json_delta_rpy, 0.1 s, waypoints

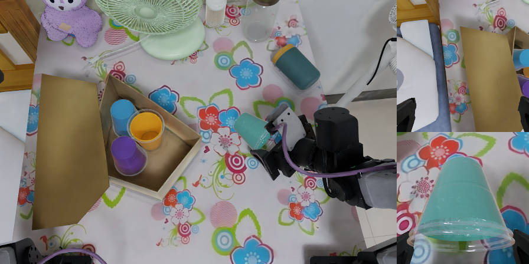R 276 -152 43, 53 53 -66, 71 -71 -1, 86. L 269 352 308, 45 0 -89, 1 -100 1, 90. Camera 2 6 712, 40 0 -92, 0 -100 0

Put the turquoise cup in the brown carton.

{"right": {"position": {"x": 0.1, "y": 1.0, "z": -0.1}, "rotation": {"roll": 0.2, "pitch": -0.2, "yaw": 0.6}, "grip": 0.88}, "left": {"position": {"x": 0.0, "y": 0.0, "z": 0.1}}}
